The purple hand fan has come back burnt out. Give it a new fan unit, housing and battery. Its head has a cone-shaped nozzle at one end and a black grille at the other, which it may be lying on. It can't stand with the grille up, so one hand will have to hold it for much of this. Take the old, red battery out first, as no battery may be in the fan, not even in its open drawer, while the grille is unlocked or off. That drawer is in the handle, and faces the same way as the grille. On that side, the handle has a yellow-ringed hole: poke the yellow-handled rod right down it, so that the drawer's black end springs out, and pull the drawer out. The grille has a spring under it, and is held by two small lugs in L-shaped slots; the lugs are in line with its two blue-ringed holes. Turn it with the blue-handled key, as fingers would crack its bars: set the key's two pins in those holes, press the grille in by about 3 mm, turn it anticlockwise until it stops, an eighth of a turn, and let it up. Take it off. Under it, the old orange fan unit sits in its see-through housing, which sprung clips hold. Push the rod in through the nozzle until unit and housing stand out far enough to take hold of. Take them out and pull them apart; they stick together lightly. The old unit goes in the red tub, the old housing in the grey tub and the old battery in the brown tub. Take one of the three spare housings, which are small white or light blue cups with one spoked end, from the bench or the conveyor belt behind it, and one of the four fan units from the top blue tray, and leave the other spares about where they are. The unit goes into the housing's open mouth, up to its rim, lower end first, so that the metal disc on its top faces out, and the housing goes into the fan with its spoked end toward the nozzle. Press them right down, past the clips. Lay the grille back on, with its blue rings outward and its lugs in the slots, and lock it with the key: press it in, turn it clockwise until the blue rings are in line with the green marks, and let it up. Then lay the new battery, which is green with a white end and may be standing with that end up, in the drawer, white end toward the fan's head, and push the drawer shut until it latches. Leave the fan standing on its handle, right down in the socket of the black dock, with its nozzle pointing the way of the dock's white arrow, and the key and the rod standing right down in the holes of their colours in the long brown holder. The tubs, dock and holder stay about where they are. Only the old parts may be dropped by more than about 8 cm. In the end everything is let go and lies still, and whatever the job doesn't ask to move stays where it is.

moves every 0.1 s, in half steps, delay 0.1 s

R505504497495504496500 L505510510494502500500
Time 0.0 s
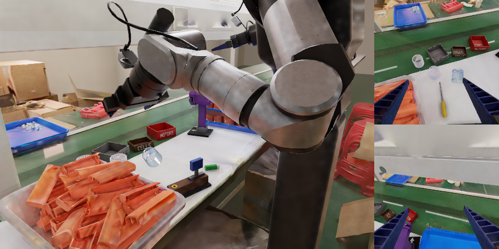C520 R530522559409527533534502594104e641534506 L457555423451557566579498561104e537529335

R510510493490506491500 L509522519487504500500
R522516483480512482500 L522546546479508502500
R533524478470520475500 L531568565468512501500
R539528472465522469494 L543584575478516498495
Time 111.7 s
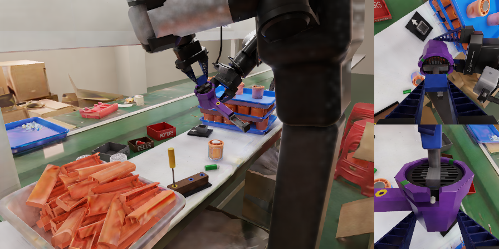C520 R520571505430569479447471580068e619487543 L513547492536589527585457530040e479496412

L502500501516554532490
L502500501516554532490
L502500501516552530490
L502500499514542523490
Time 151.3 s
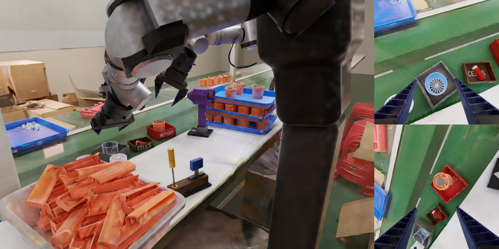C520 R475573518460586530588545489074e565503524 L428586466456564563583502556074e478504370

hold
hold
hold
hold
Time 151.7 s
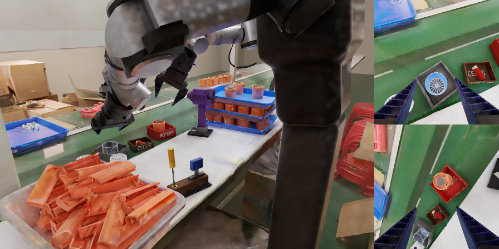C520 R475573518460586530588545489074e565503524 L428586466456564563583502556074e478504370

hold
hold
hold
hold
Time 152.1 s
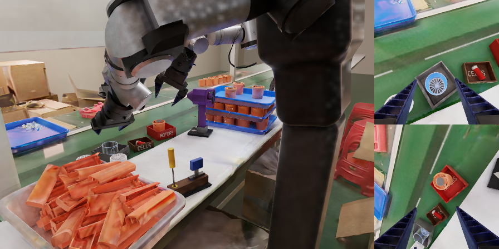C520 R475573518460586530588545489074e565503524 L428586466456564563583502556074e478504370

done
